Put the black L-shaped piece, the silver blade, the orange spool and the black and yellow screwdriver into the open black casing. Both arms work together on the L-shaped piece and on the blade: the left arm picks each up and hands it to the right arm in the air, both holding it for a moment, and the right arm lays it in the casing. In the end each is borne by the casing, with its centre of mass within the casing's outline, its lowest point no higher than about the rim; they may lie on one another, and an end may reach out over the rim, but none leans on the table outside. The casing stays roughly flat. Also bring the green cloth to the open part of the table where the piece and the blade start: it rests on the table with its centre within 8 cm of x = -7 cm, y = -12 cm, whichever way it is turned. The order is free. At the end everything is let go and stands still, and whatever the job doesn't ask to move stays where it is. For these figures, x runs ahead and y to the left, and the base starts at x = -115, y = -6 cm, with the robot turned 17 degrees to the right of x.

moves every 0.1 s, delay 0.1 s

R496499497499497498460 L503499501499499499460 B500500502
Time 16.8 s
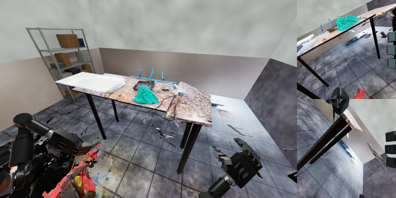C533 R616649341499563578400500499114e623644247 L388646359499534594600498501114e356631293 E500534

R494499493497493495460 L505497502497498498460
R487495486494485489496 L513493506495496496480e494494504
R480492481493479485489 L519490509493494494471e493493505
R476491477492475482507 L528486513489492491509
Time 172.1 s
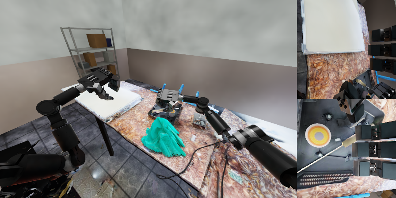C533 R530632411510597524555514418001e612615327 L444582386512597523500477597057e413628310 E500534

R500502500500500500505
R500500500500500500505
R500500500500500500505
R500500500500500500505
R500500500500500500505
R500505502501499500505
R501510505503498499505
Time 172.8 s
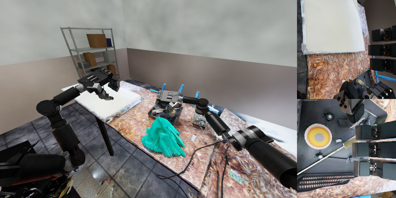C533 R530633411510596525555515418001e611615327 L444582386512597523500477597057e413628310 E500534

R501515507504496498505
R501518508504495498505
R500516505502497499505
R498513502501498500505
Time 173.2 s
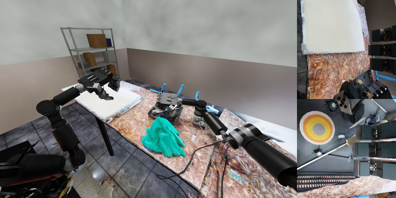C533 R531640414511595530560518422001e608613328 L444582386512597523500477597057e413628310 E500534

R499511501501499500505
R499509500500500500505
R500505500500500500505
R500501500500500501505
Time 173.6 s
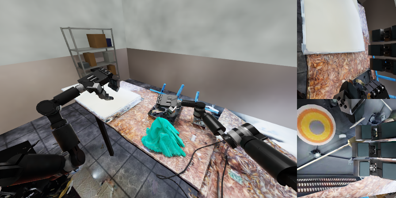C533 R531643415511594532560519423001e606613328 L444582386512597523500477597057e413628310 E500534

R500500500500500500505
R500501500499500500505
R500500500500500500505
R500500500500500500505
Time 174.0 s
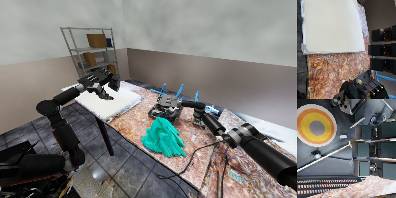C533 R531644415511595531560518422001e606613328 L444582386512597523500477597057e413628310 E500534

R500500500500500500505
R499500500500500500505
R500500500500500500505
R500501500500500500514
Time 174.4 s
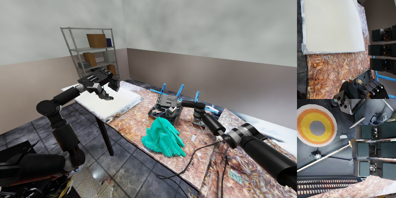C533 R531644415511594531560519423001e606613328 L444582386512597523500477597057e413628310 E500534

R500500500500500500514
hold
hold
hold
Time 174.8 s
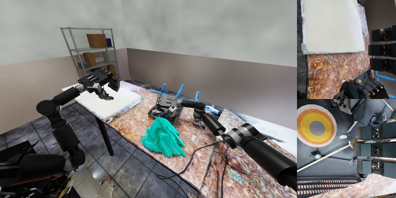C533 R531644415511594531560519423015e606613328 L444582386512597523500477597057e413628310 E500534

hold
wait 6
R500494500
R500486500
R500478500
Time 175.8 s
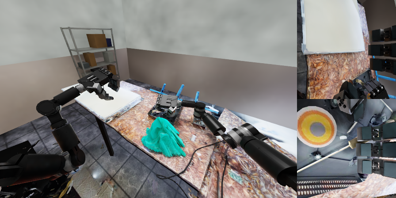C533 R531641414510595530560518422015e607612329 L444582386512597523500477597057e413628310 E500534

R500473501
R501461501
R501451500
R505448490
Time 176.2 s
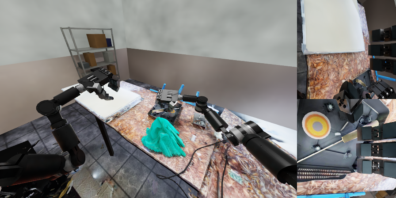C533 R530625414510595530560518422015e610610330 L444582386512597523500477597057e413628310 E500534

R509449481e515498500
R515456469e520506493
R519462459
R519471461
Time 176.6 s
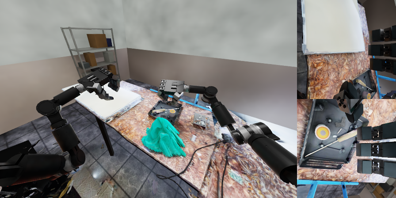C533 R535605401510595530560518422015e618609330 L444582386512597523500477597057e413628310 E500534

R517477467
R511485478e506506494
R507492488e496506496
R502497494
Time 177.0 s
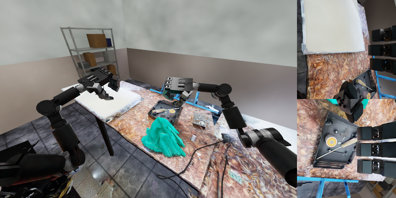C533 R541598391510595531560519422015e624611327 L444582386512597523500477597057e413628310 E500534

hold
hold
hold
R503502500499501500500e502502498
R511506499497503502500e509506493
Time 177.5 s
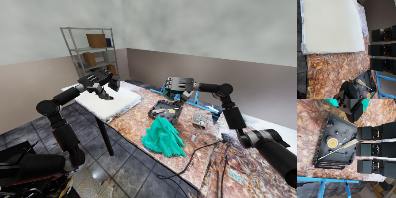C533 R541598390511595530560518422015e625613326 L444582386512597523500477597057e413628310 E500534

R522511497495505504500e519512486
R534516494493508505500e529516478
R544519490492510505500e538518469
R552520486492512504500e545516462
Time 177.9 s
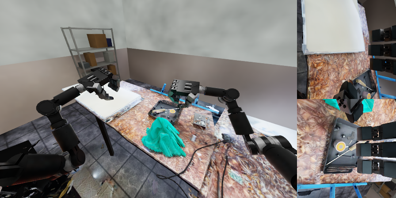C533 R554604388507598520550514415014e636617317 L444582386512597523500477597057e413628310 E500534

R556518480491513504500e551511455
R558515474491513503500e555503450
R555510467492512501500e557493446
R548505461493510499500e557481446
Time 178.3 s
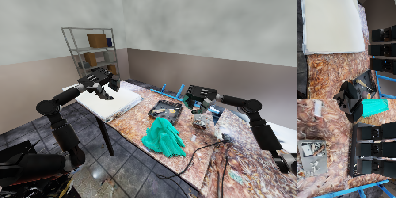C533 R576609377504600506533504406014e657617299 L444582386512597523500477597057e413628310 E500534

R539499457494508498500e554469448
R526495453494505496500e549457454
R512494450493501494500e543446462
R500495448493497493500e536439472
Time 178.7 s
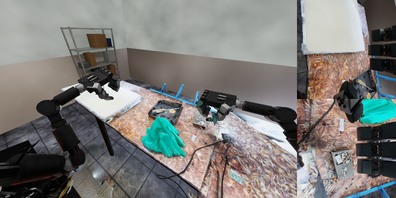C533 R588607357509600496526494404014e676602280 L444582386512597523500477597057e413628310 E500534

R490497446493495492500e527436480
R484498446492494492500e518436488
R477505444490491492500e510438498
R477509446490490493500e504444504
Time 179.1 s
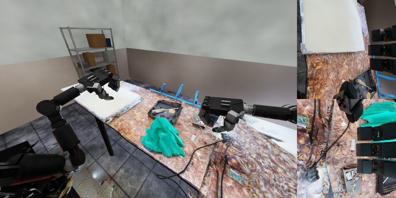C533 R581607334520597486534480408014e686578275 L444582386512597523500477597057e413628310 E500534

R479508451491491494500e500453507
R483508457492492495500e497462509
R488506468494494496500e497473508
R494504481496497498500e497485505
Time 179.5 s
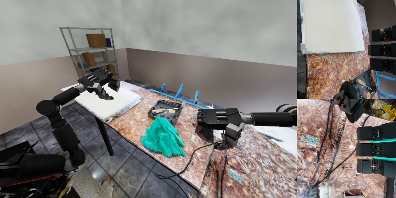C533 R573609316528593477542466416015e686562277 L444582386512597523500477597057e413628310 E500534

R498502494e499494502
hold
hold
hold
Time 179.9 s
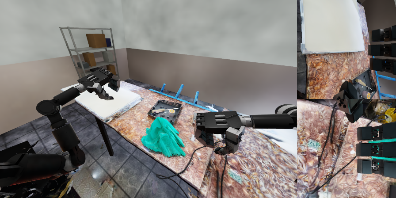C533 R573610315529593476542465416015e685560278 L444582386512597523500477597057e413628310 E500534

hold
R500508500500500500540
R500516500500500500540
R500528500500500500540
R499537499500499500525
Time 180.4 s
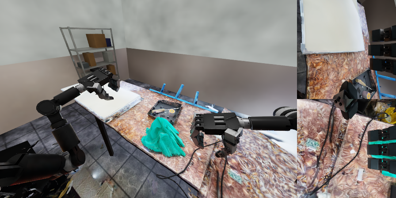C533 R573616315529593477542466416072e685562278 L444582386512597523500477597057e413628310 E500534

R499541498499500500508
R499541498
R497534501
R493528502
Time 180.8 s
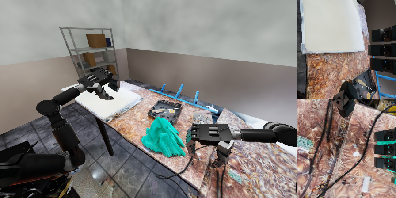C533 R572632314529593477543466417080e684564283 L444582386512597523500477597057e413628310 E500534

R487519506
R482512508
R477505513
R475502515
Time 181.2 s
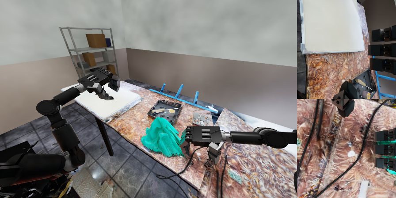C533 R565637319529593476543465416080e676556298 L444582386512597523500477597057e413628310 E500534

R473501516
R472501515
R470501517
R467501519
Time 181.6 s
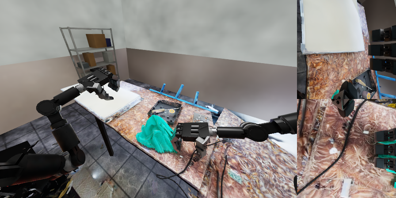C533 R554637326529593476543465417080e660546315 L444582386512597523500477597057e413628310 E500534

R466501519
R465501519
R465501520
R466500520
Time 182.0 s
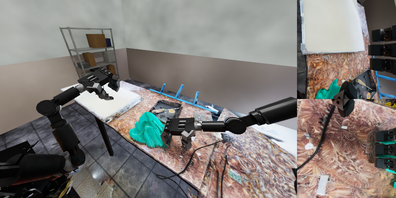C533 R539637335529593477543465416080e644543326 L444582386512597523500477597057e413628310 E500534

R466500520
R466501519
R466501518
R467501518
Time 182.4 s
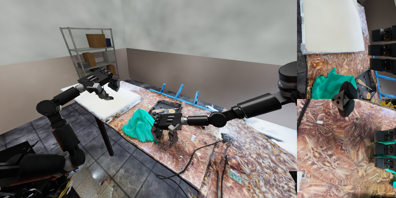C533 R525637344529593477543466416080e632544332 L444582386512597523500477597057e413628310 E500534

R475501513
R484501508
R493500504
R498500501
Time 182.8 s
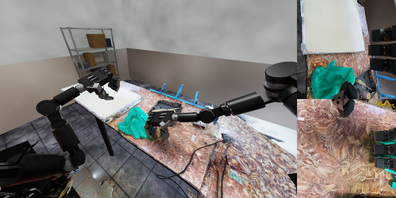C533 R518637348530593477543466417080e624546334 L444582386512597523500477597057e413628310 E500534

hold
hold
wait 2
R504497497
R509494494
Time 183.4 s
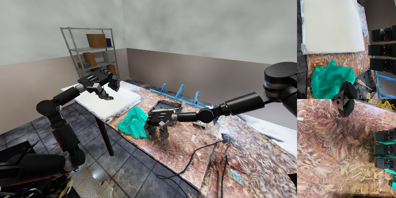C533 R518637348530593477543465416080e626544334 L444582386512597523500477597057e413628310 E500534

R516485490
R522478487
R520463489
R516452492
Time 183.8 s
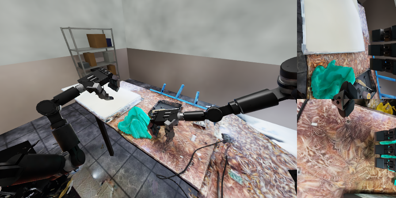C533 R526628343530592476542465417080e632536328 L444582386512597523500477597057e413628310 E500534

R513447494
R512447494
R510456495
R508464496
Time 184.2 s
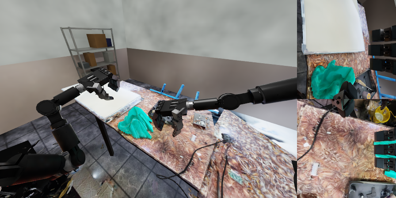C533 R531606341529593477542466416080e640525318 L444582386512597523500477597057e413628310 E500534

R506476497
R504485498
R501493500
hold
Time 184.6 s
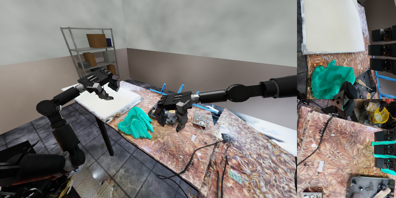C533 R533600339530593477542465416080e643521314 L444582386512597523500477597057e413628310 E500534

hold
hold
hold
hold
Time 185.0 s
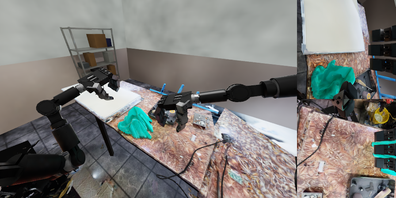C533 R533600339530593476542465416080e643521313 L444582386512597523500477597057e413628310 E500534

hold
hold
hold
hold
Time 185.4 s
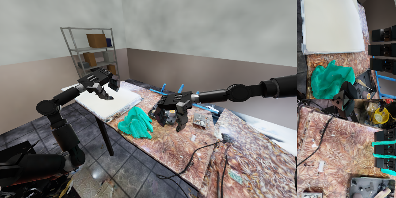C533 R533600339530593476542465416080e643521313 L444582386512597523500477597057e413628310 E500534

hold
hold
hold
hold
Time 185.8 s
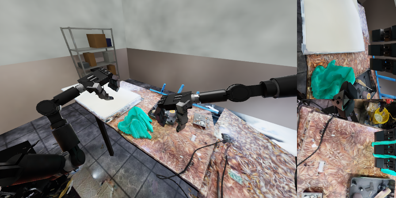C533 R533600339530593476542465416080e643521313 L444582386512597523500477597057e413628310 E500534

done
